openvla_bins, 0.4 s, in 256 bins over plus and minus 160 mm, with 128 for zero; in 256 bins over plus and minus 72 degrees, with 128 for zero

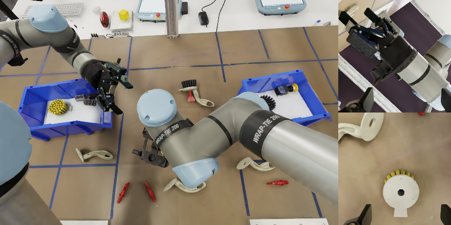R -7 114 596, 5 41 91, -94 -28 18, 90. L -124 -31 474, 72 62 -32, 45 -76 -46, 89. Camera 687, -6 -41 -91

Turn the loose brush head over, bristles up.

131 144 162 128 129 129 255 128 128 129 128 128 128 254
